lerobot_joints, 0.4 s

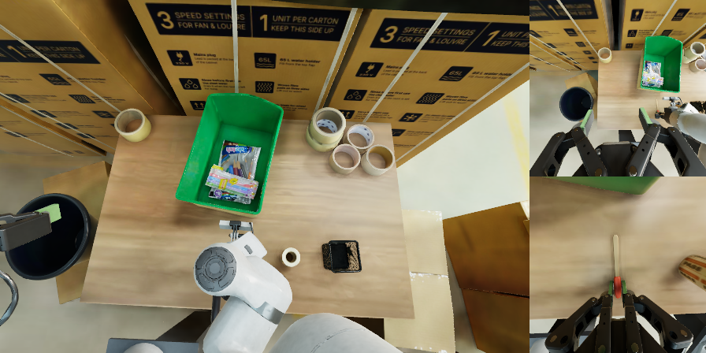R joints 42 17 11 -143 -6 159 60, 269 76 17, -3 0 -100, 1 -100 0, 14. L joints 6 -63 6 -160 1 126 10, 350 366 400, 49 2 -87, 3 -100 0, 86. Camera 293 -1 796, 31 1 -95, 5 -100 0
{"right_j1.pos": 41.8, "right_j2.pos": 17.1, "right_j3.pos": 11.5, "right_j4.pos": -142.5, "right_j5.pos": -5.6, "right_j6.pos": 158.6, "right_j7.pos": 59.7, "right_grip.pos": 17, "left_j1.pos": 6.0, "left_j2.pos": -63.1, "left_j3.pos": 5.6, "left_j4.pos": -159.7, "left_j5.pos": 1.0, "left_j6.pos": 126.2, "left_j7.pos": 9.7, "left_grip.pos": 100}

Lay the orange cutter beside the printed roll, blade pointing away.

{"right_j1.pos": 44.1, "right_j2.pos": 18.2, "right_j3.pos": 9.3, "right_j4.pos": -141.5, "right_j5.pos": -8.0, "right_j6.pos": 159.3, "right_j7.pos": 62.7, "right_grip.pos": 0, "left_j1.pos": 6.0, "left_j2.pos": -63.1, "left_j3.pos": 5.6, "left_j4.pos": -159.7, "left_j5.pos": 1.0, "left_j6.pos": 126.2, "left_j7.pos": 9.7, "left_grip.pos": 100}
